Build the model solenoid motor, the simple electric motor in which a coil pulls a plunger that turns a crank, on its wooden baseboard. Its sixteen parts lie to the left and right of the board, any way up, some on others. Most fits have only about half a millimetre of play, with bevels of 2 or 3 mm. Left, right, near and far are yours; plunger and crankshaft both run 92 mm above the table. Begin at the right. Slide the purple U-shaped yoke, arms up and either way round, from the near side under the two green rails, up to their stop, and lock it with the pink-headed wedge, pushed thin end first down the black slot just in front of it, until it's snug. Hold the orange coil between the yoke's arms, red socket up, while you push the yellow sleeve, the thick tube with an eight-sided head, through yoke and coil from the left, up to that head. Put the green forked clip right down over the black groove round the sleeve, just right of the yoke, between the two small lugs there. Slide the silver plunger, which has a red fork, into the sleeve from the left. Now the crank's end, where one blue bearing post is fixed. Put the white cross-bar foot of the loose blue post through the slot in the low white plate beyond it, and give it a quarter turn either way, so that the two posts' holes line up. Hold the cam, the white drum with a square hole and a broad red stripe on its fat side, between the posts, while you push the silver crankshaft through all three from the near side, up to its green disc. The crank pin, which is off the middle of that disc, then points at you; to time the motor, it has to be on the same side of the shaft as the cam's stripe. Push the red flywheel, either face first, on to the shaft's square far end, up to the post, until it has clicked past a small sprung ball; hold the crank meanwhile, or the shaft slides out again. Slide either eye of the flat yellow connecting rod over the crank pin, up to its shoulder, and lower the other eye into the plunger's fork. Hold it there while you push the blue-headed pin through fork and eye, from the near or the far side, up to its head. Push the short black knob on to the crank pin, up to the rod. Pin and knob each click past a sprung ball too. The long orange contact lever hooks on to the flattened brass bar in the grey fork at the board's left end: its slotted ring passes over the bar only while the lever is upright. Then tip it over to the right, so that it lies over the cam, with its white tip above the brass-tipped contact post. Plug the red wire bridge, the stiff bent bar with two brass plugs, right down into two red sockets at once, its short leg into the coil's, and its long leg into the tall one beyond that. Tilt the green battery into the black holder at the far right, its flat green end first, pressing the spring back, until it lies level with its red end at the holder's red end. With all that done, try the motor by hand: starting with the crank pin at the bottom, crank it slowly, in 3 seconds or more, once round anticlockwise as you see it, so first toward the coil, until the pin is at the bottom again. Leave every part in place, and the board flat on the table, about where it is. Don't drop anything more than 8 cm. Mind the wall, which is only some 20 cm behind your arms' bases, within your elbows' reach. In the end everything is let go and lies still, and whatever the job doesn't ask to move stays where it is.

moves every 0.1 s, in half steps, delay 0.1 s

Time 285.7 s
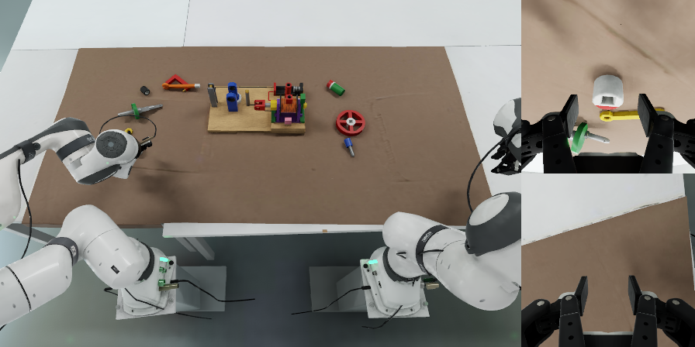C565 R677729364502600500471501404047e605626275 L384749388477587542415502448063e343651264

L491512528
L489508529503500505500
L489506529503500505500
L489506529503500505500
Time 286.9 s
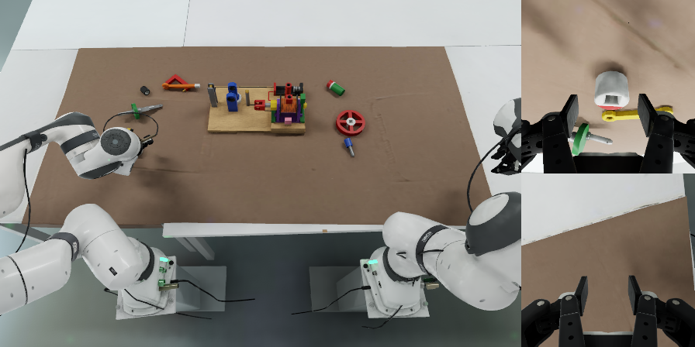C565 R677729364502600500471501404047e605626275 L383751392474587543414500449063e344646271

L500496496
L500496496
L500496496
L500496496
L500496496
L503496496
L504496495
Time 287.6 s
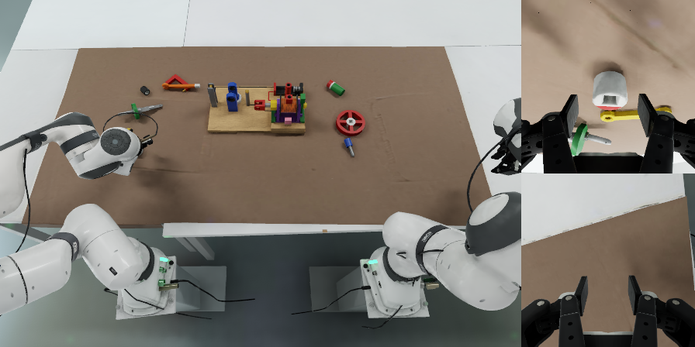C565 R677729364502600500471501404047e605626275 L382752392474587543414500448063e345646271

L505496497
L505496497
L504498495
L503500494
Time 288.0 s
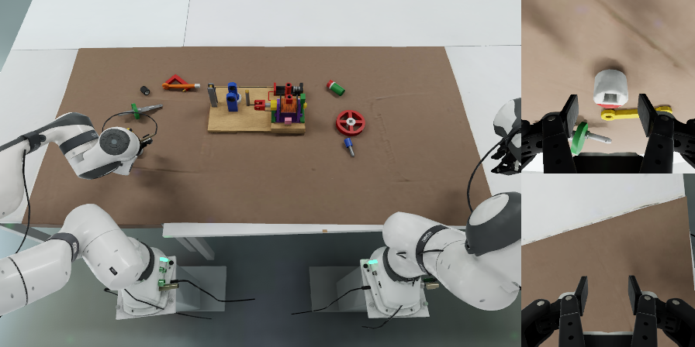C565 R677729364502600500471501404047e605626275 L382751392475587543415501448063e344647270

L502500495
hold
hold
hold
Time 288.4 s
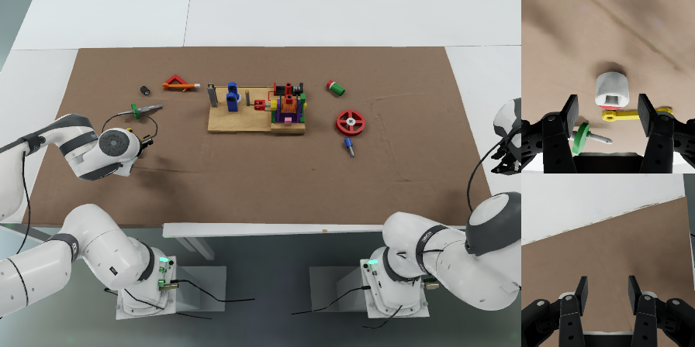C565 R677729364502600500471501404047e605626275 L383751391476587544414502448063e344647269

hold
hold
hold
hold
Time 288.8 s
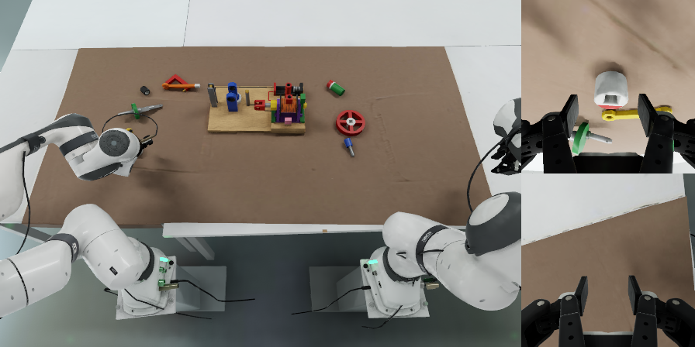C565 R677729364502600500471501404047e605626275 L383751391475586544414501449063e344647269

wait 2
L496516509
L493526516
L488536520
L493536520
L495534524
